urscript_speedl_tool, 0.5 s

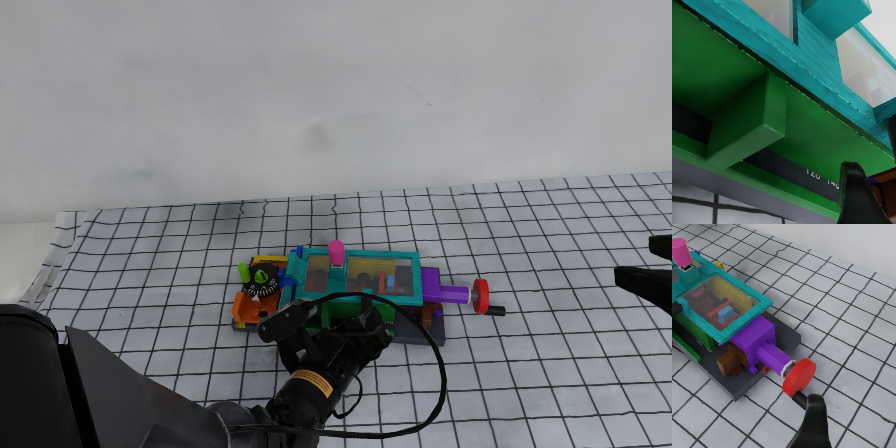R 303 341 262, -51 52 69, 81 1 59, 59. L 19 495 290, 44 37 82, 71 -70 -6, 31. Camera 577, -3 72 69, 100 4 0

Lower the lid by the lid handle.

speedl(in_tool([0.000, 0.000, 0.000, 0.00, 0.00, 0.00]), a=5) # right
rq_move(103) # right
speedl(in_tool([0.017, 0.015, -0.102, 0.00, 0.00, 0.00]), a=5) # left
rq_move(175) # left
